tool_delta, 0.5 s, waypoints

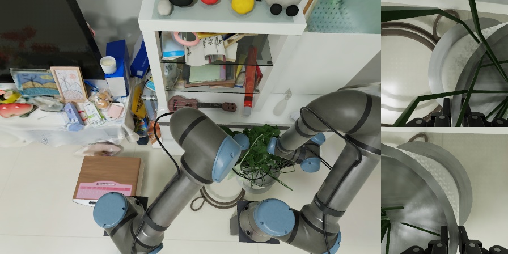R 490 1174 366, -24 96 -14, 97 24 3, 15. L 292 1172 362, 24 97 -7, 97 -24 3, 15. Camera 1426, 0 88 47, 100 0 0

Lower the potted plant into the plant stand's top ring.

R498481504499500500485 L496483494500500500485
